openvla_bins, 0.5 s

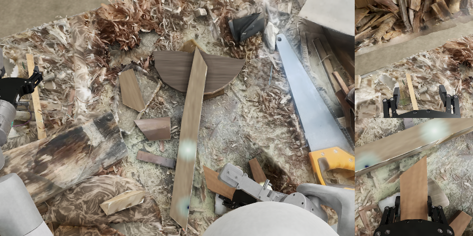R 133 183 1111, -51 -5 86, 46 -86 22, 45. L -364 -105 998, -3 -65 76, 100 0 4, 71. Camera 1162, 0 -26 -97

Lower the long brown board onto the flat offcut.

128 128 129 126 129 128 222 128 128 128 128 128 128 255
